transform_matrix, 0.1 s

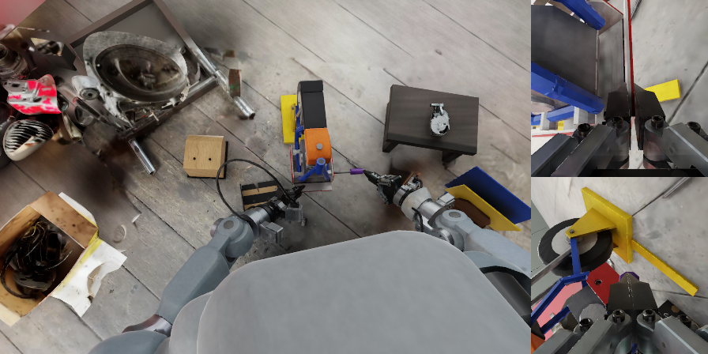R 312 -319 139, 75 41 -51, -60 12 -79, 0. L 309 -128 123, 40 -75 -53, -71 12 -69, 4. Camera 102 32 1203, 24 -5 -97, -22 -98 0
right matrix: 0.267 -0.604 0.751 0.312 -0.903 0.116 0.414 -0.319 -0.337 -0.789 -0.514 0.139; gripper: 0.000
left matrix: -0.580 -0.711 0.398 0.309 -0.656 0.117 -0.746 -0.128 0.483 -0.693 -0.534 0.123; gripper: 0.004

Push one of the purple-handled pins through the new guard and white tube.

right matrix: 0.266 -0.604 0.751 0.312 -0.902 0.118 0.415 -0.311 -0.340 -0.788 -0.514 0.139
left matrix: -0.580 -0.711 0.398 0.309 -0.656 0.118 -0.745 -0.128 0.483 -0.693 -0.535 0.123; gripper: 0.000
